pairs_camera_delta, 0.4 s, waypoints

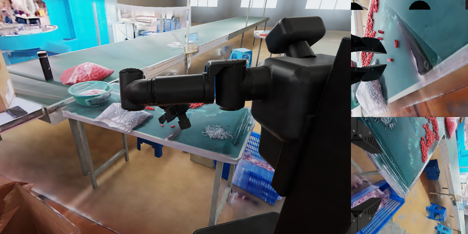R 516 -32 1188, -34 19 92, 91 -17 37, 108. L -59 21 1191, -34 34 88, -88 22 -42, 29. Camera 635, 1 -88 -47

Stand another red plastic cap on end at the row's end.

L: position x=-1 y=+6 z=-3 rotation rx=+0.3 ry=+1.0 rz=+0.6 grip=+1
